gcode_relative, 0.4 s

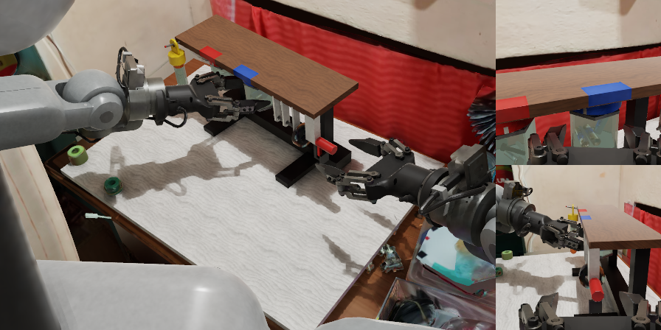R 462 -200 168, 67 70 -26, 72 -69 0, 72. L 632 -61 159, 43 -87 -25, -90 -44 0, 69. Camera -123 -199 736, 69 16 -70, 12 -99 -12

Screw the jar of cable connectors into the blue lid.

T1 G91 G1 X0.0 Y0.0 Z0.0 A0.0 B0.0 C0.0 S72.7
T2 G91 G1 X3.0 Y-6.8 Z-1.9 A0.0 B0.0 C0.0 S68.3
